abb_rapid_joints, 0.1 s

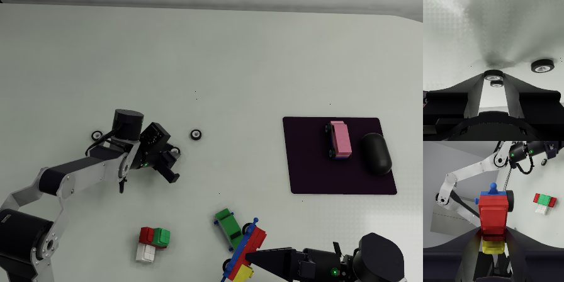R joints 26 56 11 37 -56 -112, 158 -51 214, 13 99 -8, 25 -11 -96, 31. L joints -13 117 61 3 22 25, 435 122 22, 45 -49 -74, 72 70 -3, 27. Camera 23 16 885, 46 2 -89, 5 -100 1
T_ROB_R: MoveAbsJ [25.7,56.2,11.3,36.9,-55.8,-112.1], vmax, fine, tool0;
T_ROB_R: g_MoveTo 31.0;
T_ROB_L: MoveAbsJ [-13.3,117.0,61.1,2.8,21.9,24.7], vmax, fine, tool0;
T_ROB_L: g_MoveTo 26.9;

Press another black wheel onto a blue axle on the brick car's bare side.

T_ROB_R: MoveAbsJ [25.7,56.0,11.0,36.3,-55.2,-112.4], vmax, fine, tool0;
T_ROB_R: g_MoveTo 16.6;
T_ROB_L: MoveAbsJ [-15.8,108.2,63.6,-5.3,23.2,27.7], vmax, fine, tool0;
T_ROB_L: g_MoveTo 13.9;
